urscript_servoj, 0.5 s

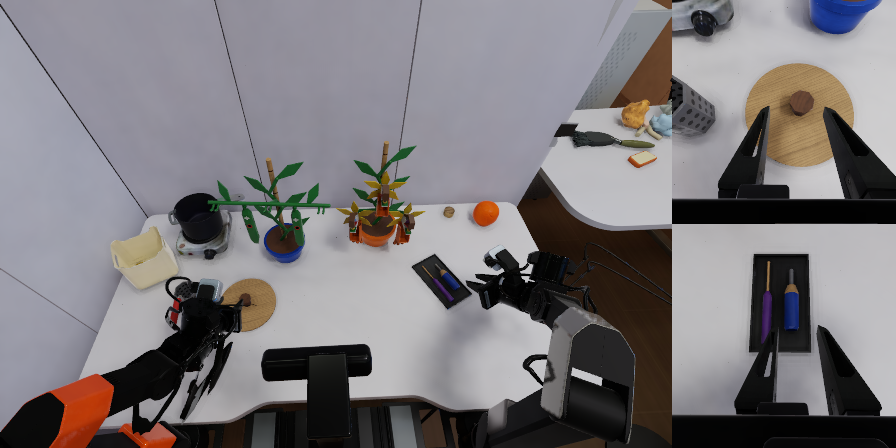R joints -23 92 -44 7 38 -39, 322 -356 93, 67 37 -64, 48 -88 0, 30. L joints -30 77 -23 -19 19 -12, 283 231 88, 83 -12 -54, -14 -99 0, 46. Camera -88 -18 814, 64 -1 -77, -2 -100 -1
servoj([-0.4056, 1.6014, -0.7682, 0.1215, 0.6562, -0.6853]) # right
rq_move(174) # right
servoj([-0.5316, 1.3462, -0.4094, -0.3349, 0.3353, -0.2127]) # left
rq_move(128) # left

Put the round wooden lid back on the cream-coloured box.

servoj([-0.5101, 1.3973, -0.3884, -0.3906, 0.2622, -0.1778]) # left
rq_move(125) # left
